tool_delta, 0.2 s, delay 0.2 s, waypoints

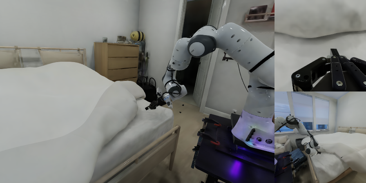R 108 484 1008, -81 57 12, 15 0 99, 1. Camera 561, 2 32 95, 100 -6 0

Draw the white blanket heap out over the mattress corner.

R493505528498504501499
